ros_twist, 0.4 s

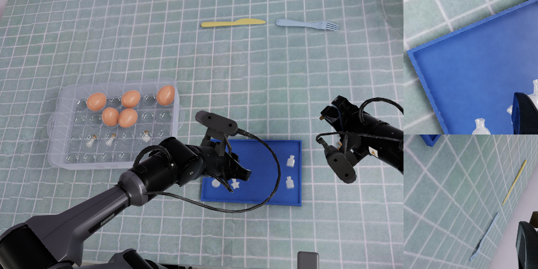R 311 -71 139, 64 54 -55, 32 46 83, 7. L 238 128 78, 30 -26 -92, -43 -90 11, 19. Camera -30 7 863, 38 21 -90, 6 -98 -21

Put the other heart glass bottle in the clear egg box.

right_twist: {linear: {x: -0.020, y: 0.116, z: -0.001}, angular: {x: -0.01, y: -0.36, z: 0.57}}
right_gripper: {position: 0.002}
left_twist: {linear: {x: -0.024, y: -0.035, z: 0.027}, angular: {x: -0.18, y: -0.15, z: -0.06}}
left_gripper: {position: 0.016}
